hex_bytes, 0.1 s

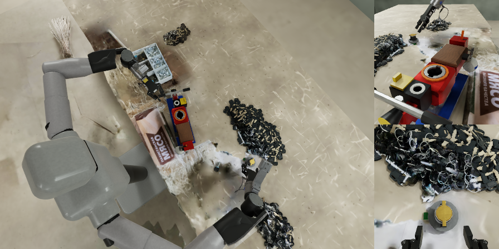R 340 971 16, 30 77 56, 88 1 -48, 56. L -133 939 390, 64 41 -65, -71 0 -70, 25. Camera 1046, 1 97 24, 100 -1 0

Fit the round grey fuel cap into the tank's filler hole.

8087F9800800800800344800800800800800800A16
